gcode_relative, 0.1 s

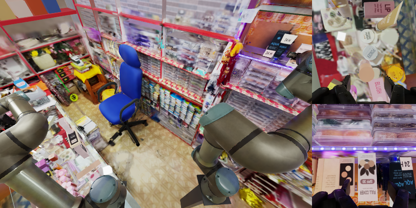R 457 -734 624, 70 -64 -31, 67 74 0, 69. L 378 1000 148, 0 0 -100, -56 83 0, 62. Camera -128 65 925, 68 -4 -73, -5 -100 1

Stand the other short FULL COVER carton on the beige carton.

T1 G91 G1 X4.2 Y-2.7 Z-0.6 A0.0 B0.0 C0.0 S69.1
T2 G91 G1 X0.0 Y0.0 Z0.0 A0.0 B0.0 C0.0 S62.5
